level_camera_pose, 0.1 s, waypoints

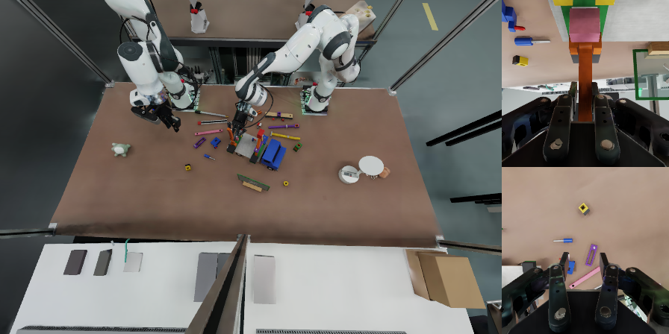R -388 689 436, -7 99 -15, -90 0 43, 43. L -111 901 491, -37 54 -75, 90 0 -44, 16. Camera 1053, 0 95 31, 100 0 0
R403672359493599485410500543043 L472725373463554425590500456016

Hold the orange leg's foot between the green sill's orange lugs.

L472728372464554424590499456000
